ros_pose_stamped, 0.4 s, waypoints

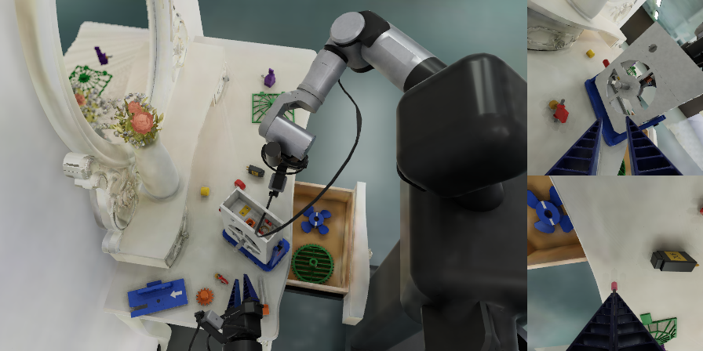R 312 -315 49, 0 -23 -97, 99 -14 3, 3. L 377 52 91, 23 -96 -14, -64 -26 73, 31. Camera 280 334 1124, 7 -49 -87, -99 -14 0
right_pose: {position: {x: 0.3118, y: -0.3151, z: 0.0491}, orientation: {x: 0.750, y: 0.651, z: -0.075, w: 0.088}}
right_gripper: {position: 0.0033}
left_pose: {position: {x: 0.3768, y: 0.0522, z: 0.0907}, orientation: {x: 0.732, y: -0.191, z: 0.310, w: 0.577}}
left_gripper: {position: 0.0313}

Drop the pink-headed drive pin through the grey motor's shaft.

right_pose: {position: {x: 0.3174, y: -0.3159, z: 0.0572}, orientation: {x: 0.801, y: 0.594, z: 0.026, w: 0.063}}
right_gripper: {position: 0.0000}
left_pose: {position: {x: 0.3769, y: 0.0522, z: 0.0907}, orientation: {x: 0.731, y: -0.190, z: 0.311, w: 0.577}}
left_gripper: {position: 0.0318}
